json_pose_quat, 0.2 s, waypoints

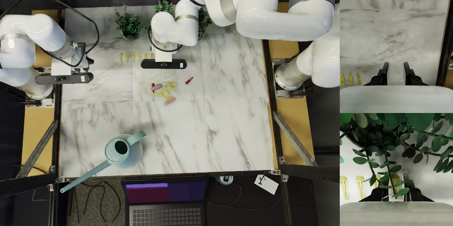R 129 -5 16, 11 -1 -99, -4 -100 0, 19. L 29 316 127, 0 0 -100, 1 100 0, 23. Camera -310 -8 967, 17 -1 -98, -4 -100 0
{"right": {"position": [0.129, -0.005, 0.016], "rotation": [0.003, 0.998, -0.019, 0.055], "gripper": 0.019}, "left": {"position": [0.029, 0.316, 0.127], "rotation": [0.001, 0.003, 1.000, 0.002], "gripper": 0.023}}

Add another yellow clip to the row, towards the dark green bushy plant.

{"right": {"position": [0.127, -0.004, 0.031], "rotation": [0.001, 0.999, -0.010, 0.052], "gripper": 0.018}, "left": {"rotation": [0.001, 0.002, 1.000, 0.001], "gripper": 0.024}}
